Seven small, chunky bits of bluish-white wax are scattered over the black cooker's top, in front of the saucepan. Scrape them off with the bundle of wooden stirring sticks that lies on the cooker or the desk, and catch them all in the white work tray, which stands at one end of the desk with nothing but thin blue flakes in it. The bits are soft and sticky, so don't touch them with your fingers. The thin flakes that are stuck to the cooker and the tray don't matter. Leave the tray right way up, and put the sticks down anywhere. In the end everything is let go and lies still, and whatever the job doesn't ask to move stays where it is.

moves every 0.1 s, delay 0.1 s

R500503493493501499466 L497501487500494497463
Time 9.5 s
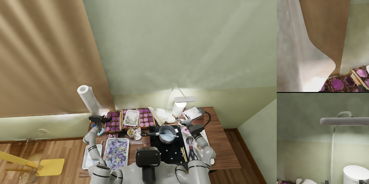C551 R582752385473526593596498529066e579742264 L417779404516556581598501479066e430740288

R501507485487501497466 L494503473500488493462
R503508481485500494477e529489491 L493508464499486491474
R504509481484501494494e533487495 L494509464499486491493e519511463
R505509481484501494500 L494507465500485492500e518508462
R504509481484500494500 L491507464500485492500
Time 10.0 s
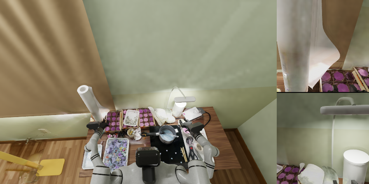C551 R582755377477551583597502526032e588738264 L414780389505554584599488502029e438744275

R502507482484500494500 L491507464500485492500
R503506483485500494500 L493506465500485492500
R502506483485500495500 L490506464499485493500
R502507482484500495500 L487506463499485493500
R502506483484500495500 L489506464500486493500
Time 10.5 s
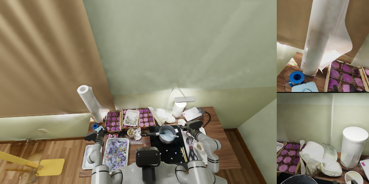C551 R583760367482574565597503524032e601732273 L411782373491554584592473528029e444743256

R503505483485500495500 L489506464500486493500
R503506483485500495500 L489505464499485492500
R502506482484500496500 L490504464499485492500
R502506483484500496500 L491504464500486493500
R502505483484500496500 L490505464500486493500
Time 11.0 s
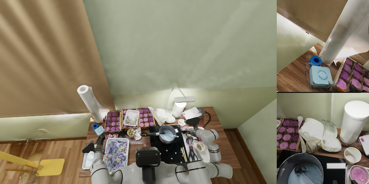C551 R583764357488590541598503521032e609723287 L407784355479556580577459549029e449738241

R502505483485501496500 L490505464499485493500
R501505483485501496500e511475522 L491504465499485493500
R501508479485500496500e512475514 L491504465499486493500
R504508477487500496500 L490504464500486493500
R502510473487501497500 L491504465500485493500
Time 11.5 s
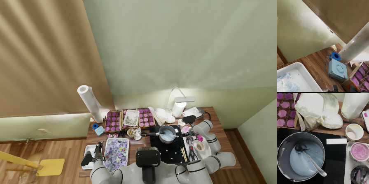C551 R584768347495599516598502519032e612714297 L403786338467560573555450567029e457731231

R501511472488501497500e506488504 L491504464500485492500
R500511472488500497500e508485502 L492503465499486493500
R502510473488501497500 L492504465500485492500
R501511473488501497500 L493505469500485492500
R500512472488501498500e503492503 L494505472500485492500
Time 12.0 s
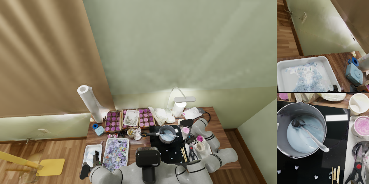C551 R585774332500600494599501517032e613710299 L399788321458566563526443578029e464724225

R499512471488501498500e504489503 L495507474499488494500
R502511473488501497500 L494511473499490495500
R500513475488501497500 L495516473500492496500
R499515476488501498500e498497507 L495520473500494496500
R499518481492500499500e502495501 L496522476500495496500
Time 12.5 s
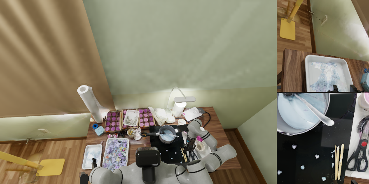C551 R584781317504596471599501516032e613710301 L397795308455570555508441581029e467720223

R501516489497501499500 L495519482500495497500
R501515491 L496515486500495498500
R500509494 L498508493
R500508495499500500500 L499507495500498499500
R500509496e501498500 L498508494500498499500
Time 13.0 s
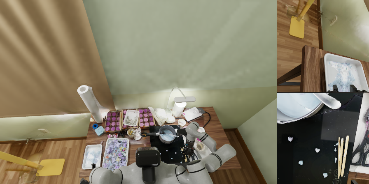C551 R585787314505595469599500515032e614710300 L396802302454572552501442581029e467719222

R500509495e501498500 L498508494500498498500
R501506497499501500500 L498506496501498499500
R501506497 L499506496500498499500
R500507497 L500506496
R500507496499500500500 L499505496500498499500
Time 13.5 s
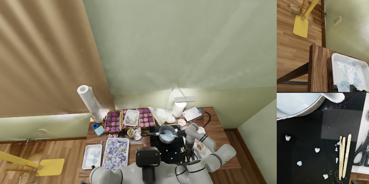C551 R585791312505594468599500515032e614710299 L395806299454573551497442581029e467719222

R500506497 L498505496
R500503498 L499502498
hold
hold
hold
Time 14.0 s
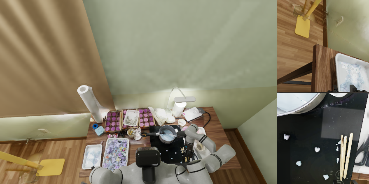C551 R585792311505594467599500515032e613711299 L395807298453573550496442581029e466720222

hold
R500503500 L498502502
R500505500 L496503503
R500504500 L495504503
R501504500 L495504504
R501505500 L495504504
R500505500 L496504504
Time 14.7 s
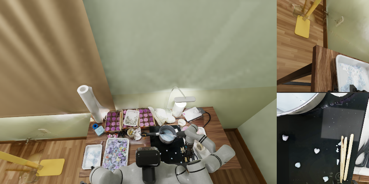C551 R585794311505594467599500515032e613712298 L392808299453573550496442581029e464722223

R500505500 L496504503
R500505500 L495504504
R500504500 L496503504
R500504500 L496504504
R500505499 L495504504
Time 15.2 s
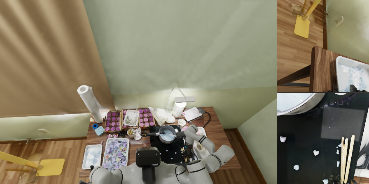C551 R585796311505594467599500515032e613713298 L390810301453573550496442581029e462724225

R500505499 L496504504
R500505499 L496504504
R500505500 L495504504
R500504500 L496503504
R500504500 L498504502
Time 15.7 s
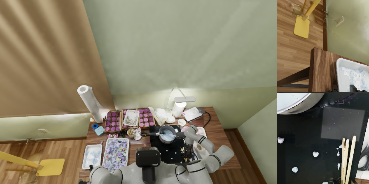C551 R585799311505594467599500515032e612714298 L388812302453573550496442581029e460726226

R500504500 L499505501
R500504499 L499502501
R500504499
R500504499
R499504500
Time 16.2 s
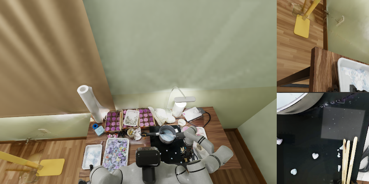C551 R585801311505594467599500515032e612714298 L388813302453573550496442581029e460726226

R500504500
R500500500 L500500500
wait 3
R500498500
R500495500
R500496500
hold
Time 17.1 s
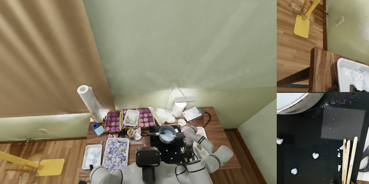C551 R585800311505594467599500515031e612714298 L388813303453573550496442581029e460727226

hold
hold
R500499500500500500469 L500501500500500500471
R500499500500500500469 L500502500500500500471
R501500500500500500481 L500502500500500500483
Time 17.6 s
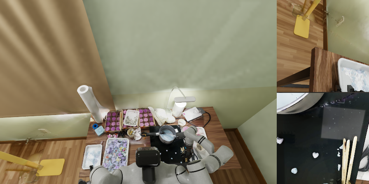C551 R585799311505594467599500515001e612714298 L388813302453573550496442581005e460726226

R500500500
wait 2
R500500500
R500499500 L500499501
R500490500 L500483501
R500480500 L500468500
R501486501 L498476499
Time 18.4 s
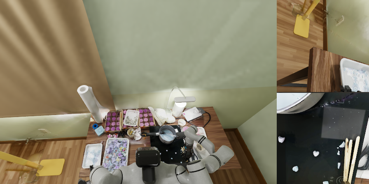C551 R585796311504594467599501515001e613713298 L388807303453573551496441581006e461726226

R501496501 L499494496
L499500498
L499499499
L499498499
L499498500
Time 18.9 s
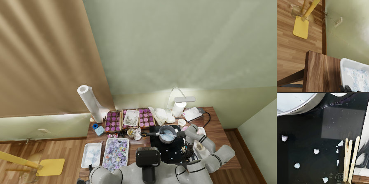C551 R585795311505594467599500515001e613712298 L388806302453573550496442581006e462724225

hold
hold
hold
R500500498500500499499 L502486500501501500496
R499500496500501497499 L504472500
R498501494 L511472500501504500496
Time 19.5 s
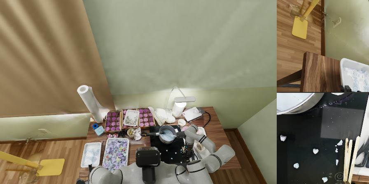C551 R585795310506594467599498514001e613712298 L388799303454572551497441580006e460721222

R497501495500500498499 L518478500501506499496e494476481
R498501494500501497499 L521488500500512500496e477471475
R497501495 L520495501499517501496
R497501495500501498499 L524501501499519500496
R498501494500501497499 L527501503499520500496
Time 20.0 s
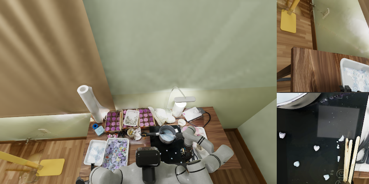C551 R584795308510594467599494512001e612713299 L399793305466571561514439578006e451709213

R497501494500500498499 L528500504499520501496
R497500495500501498499 L528500504499519501496
R498500495500501498499 L529501505499519500496
R498501495500500498499 L529501505500519500496
R497501495500501497499 L528500505500520501496
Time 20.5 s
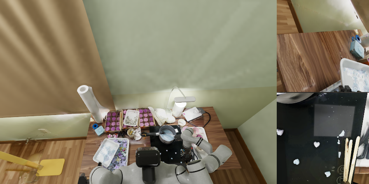C551 R584795305514593466599489510001e611715299 L414793308488572569539439569006e432699211

R497501495 L528500504499520501496
R497501496500500498499e499498505 L528500505500520501496
R498501495500501497499e500497505 L528501505500520500496
R497500496 L527501505500520501496
R498500496500500498499 L526500505500519501496
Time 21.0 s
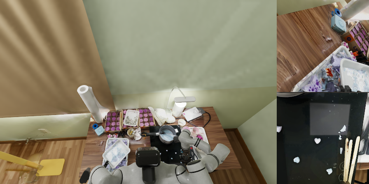C551 R583796303517592466598485509001e610715300 L429793311512572569560439553006e414694218

R498501495500501497499 L524500503500519501496
R497501495 L522500503500520501496
R497501495500500498499 L526501504500518501496
R498501494500501497499e498498506 L531501506500517501496
R497501495500501498499e499497507 L535500505500517500496
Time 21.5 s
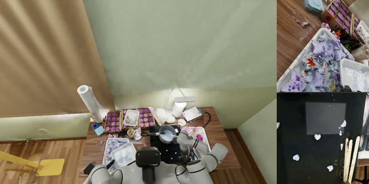C551 R582796299522591465598479506001e608717301 L443794313532572561573440532006e400693231

R498500498501501498499 L535500505501518500496
R498501497 L535501504501519501496
R498502496 L534500504501519501496
R498502497 L520499504500512500496
R499502497e500497503 L515505503500509500496
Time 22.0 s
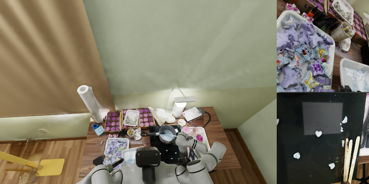C551 R582797298523591466597477505001e608716303 L459794315548571550579440510006e393698243

R498503497e500497504 L516510501500508501496
R499502499 L515509502500507500496
R499502499 L511509501500504500496
L505511501
R499502499 L505510500
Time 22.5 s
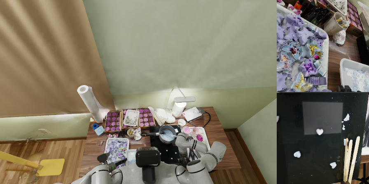C551 R581798297523591466597477505001e608716303 L464799315552572546580440503006e391702250

R499502499 L504509500
R499501498 L504508499
R500501498 L503507499
R499502499 L504507500
R499502499 L504507500
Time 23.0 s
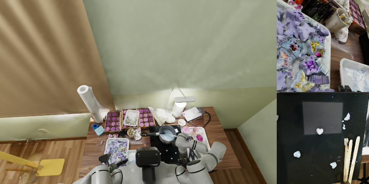C551 R581798297523591466597477505001e608716302 L465802315552572546580440504006e393706250

L503504499
hold
hold
hold
R499502499 L501504499
R498504500 L501508500
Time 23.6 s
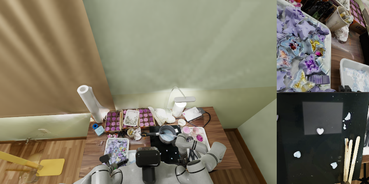C551 R581799297523591466597477505001e608717303 L466804315552572546580440503006e393708250

R494503500 L503508500
R490501500 L504506501
R482500500 L507503500
R478500500 L509501500
R470500500 L510499501
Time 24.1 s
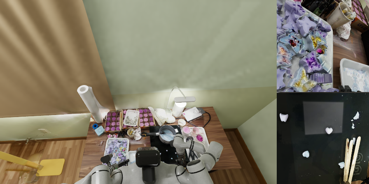C551 R575800296523591465597477505001e603720305 L468807315552572545580440503006e395711250

R465500500 L510499501
R462500500 L506500501
R462500499e467507521 L502500500
R462500499e467504521
R462499500
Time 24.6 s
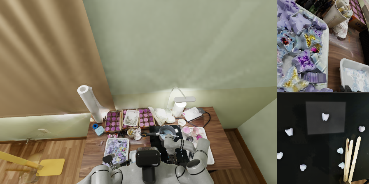C551 R557800296523591465597477504001e589725313 L471806315552572546580440503006e397713249

R462499499
R462499498
R462500499
R462500499e463496515
R462499499e463492515
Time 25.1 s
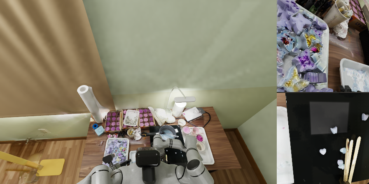C551 R539800295523591465597477504001e572727318 L471807315552572546580440503006e397713249

R462499499
R462499498
R462499498
R462499498e461487507
R462499498e461483507
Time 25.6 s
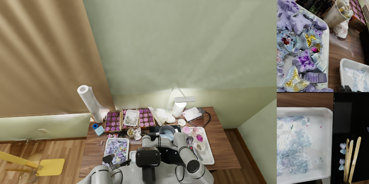C551 R520800295523591465597477505001e556724322 L471807315552572546580440503006e397713249

R477493500
R492486500
R513485505499499499499
R526486510e522486515
R533491513500499499499e530486515
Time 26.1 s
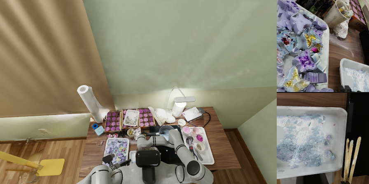C551 R519795295524590465597477507001e552719325 L471807315552572546580440503006e397713249

R534495514501498500499
R534499512
R535500511500499500499
R535500512500498499499
R535500512
